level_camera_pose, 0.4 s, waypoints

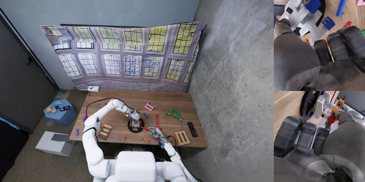R 129 1168 468, -96 25 15, -22 -28 -94, 13, tips -48 -157 229, -47 -177 229, -23 -147 130, -4 -151 127, 16 -156 123. L 2 1179 574, 1 97 25, 100 -1 -2, 70, tips -76 128 225, -79 215 223, -30 149 127, -9 149 125, 11 154 120. Camera 1293, 1 76 65, 100 -1 0
R532792367404525515478472406013t500500500i500500500m500500500r500500500l500500500 L501795393501597525600499498070t500500500i500500500m500500500r500500500l500500500

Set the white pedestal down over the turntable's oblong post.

R532792367404525515478472406000 L501795393501597525600500497095t496489498i497508498
